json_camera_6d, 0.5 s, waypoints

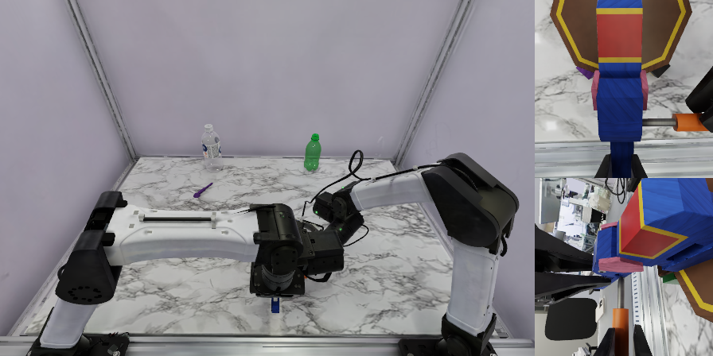R 82 214 593, -73 61 -30, 2 46 89, 11. L 18 236 555, -1 59 81, 100 3 -1, 16. Camera 659, 1 -77 -64
{"right": {"position": [0.082, 0.214, 0.593], "rotation": [-0.684, -0.642, 0.346, 0.020, 0.458, 0.889], "gripper": 0.011}, "left": {"position": [0.018, 0.236, 0.555], "rotation": [0.034, -0.808, 0.588, 0.999, 0.032, -0.013], "gripper": 0.016}}

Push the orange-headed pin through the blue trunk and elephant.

{"right": {"position": [0.080, 0.211, 0.594], "rotation": [-0.678, -0.660, 0.323, 0.004, 0.436, 0.900], "gripper": 0.000}, "left": {"position": [0.018, 0.235, 0.553], "rotation": [0.034, -0.809, 0.587, 0.999, 0.030, -0.017], "gripper": 0.000}}
